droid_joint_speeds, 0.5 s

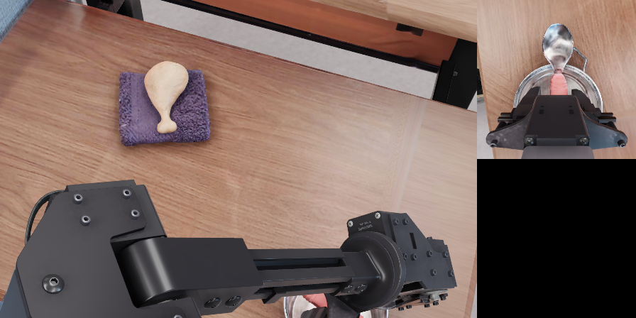R joints -45 27 12 21 65 -140, 253 -194 34, 6 37 -93, 99 -16 0, 36. Camera 29 -187 620, 50 19 -85, 36 -93 0

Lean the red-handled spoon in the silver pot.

[0.23, -0.37, -0.09, -0.22, 0.22, 0.43, 0.00]
